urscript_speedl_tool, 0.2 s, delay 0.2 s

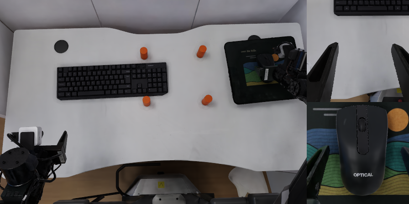R 429 867 318, -4 82 58, 100 0 8, 87. L -278 685 53, -2 68 73, 100 0 2, 59. Camera 945, 0 98 21, 100 0 0

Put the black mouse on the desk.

speedl(in_tool([0.005, 0.003, -0.005, 0.01, 0.00, -0.01]), a=5) # right
rq_move(139) # right
speedl(in_tool([0.000, 0.000, 0.000, 0.00, 0.00, 0.00]), a=5) # left
rq_move(89) # left
